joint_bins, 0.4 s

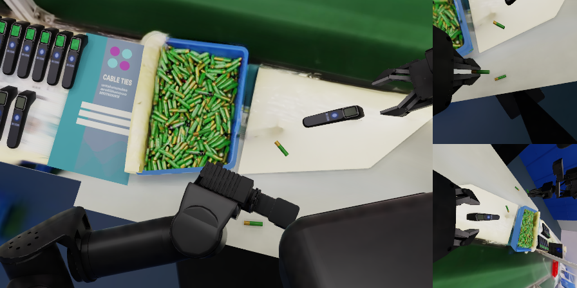R joints -3 -53 12 -90 -9 -1 79, 377 -296 126, 0 72 -70, 100 0 0, 61. L joints -32 41 -86 -135 -53 55 -89, 211 67 88, -6 -9 -99, -83 56 0, 10. Camera 152 117 941, 22 -4 -97, -18 -98 0

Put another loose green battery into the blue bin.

128 128 128 128 128 128 128 148 109 145 145 136 171 104 142 0
